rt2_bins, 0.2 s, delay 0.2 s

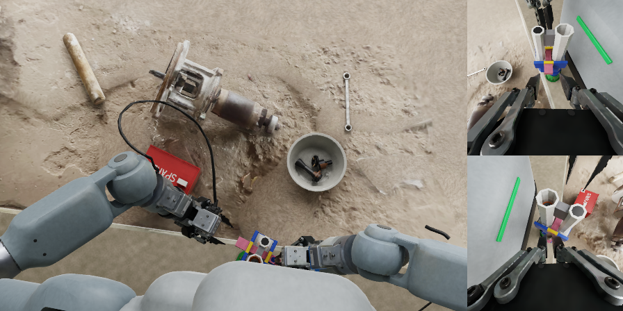R 135 -53 311, -11 54 -83, 98 18 0, 11. L 176 72 328, -22 -64 -73, -95 33 0, 39. Camera 100 44 1551, 21 3 -98, 14 -99 0

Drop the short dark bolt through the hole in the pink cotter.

0 128 128 125 128 128 128 255 128 128 128 128 128 128 154
